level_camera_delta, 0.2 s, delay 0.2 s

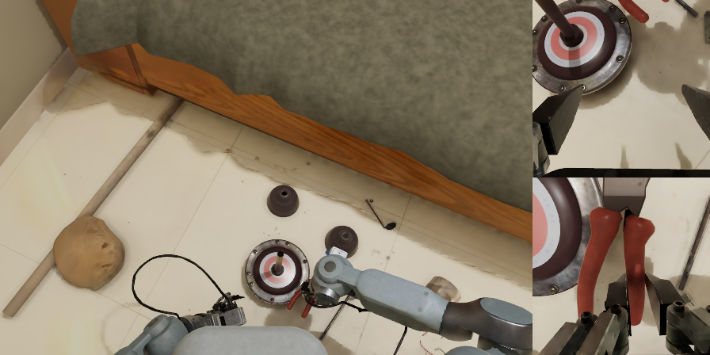R 155 1342 208, -7 100 -5, 91 5 -42, 16. L -26 1284 166, 58 76 29, 30 13 -94, 82. Camera 1445, 2 91 40, 100 -2 0

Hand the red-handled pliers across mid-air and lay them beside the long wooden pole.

R435491479502550508484 L500500500500500500499
